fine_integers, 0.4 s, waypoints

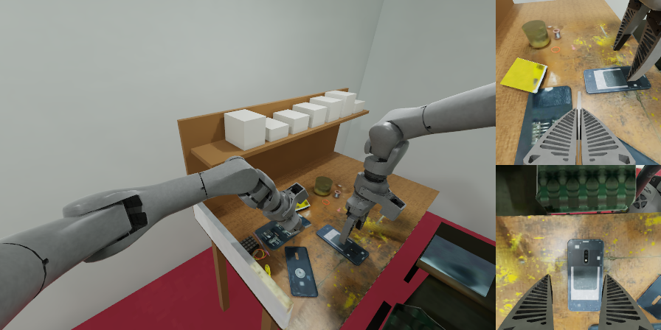R 539 -336 57, 2 2 -100, -59 81 1, 94. L 565 -166 55, 34 -52 -79, -86 -52 -3, 4. Base. Camera 46 27 618, 87 0 -50, 0 -100 0
53873,-33564,5681,-9696,29639,204,9369,56525,-16591,5485,23604,-13479,8388,448,0,0,0

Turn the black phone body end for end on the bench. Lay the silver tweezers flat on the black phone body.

53978,-40740,8108,-9431,28893,533,9548,55672,-23586,5392,23618,-13487,8247,0,0,0,-7
